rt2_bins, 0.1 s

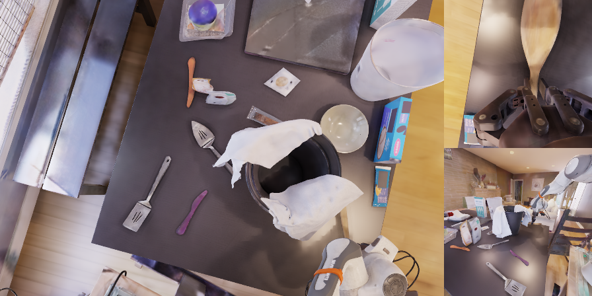R 563 -386 41, 14 10 -98, -56 83 1, 22. Camera 519 72 1431, 10 5 -99, 47 -88 0

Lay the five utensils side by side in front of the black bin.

0 128 128 128 128 128 128 254
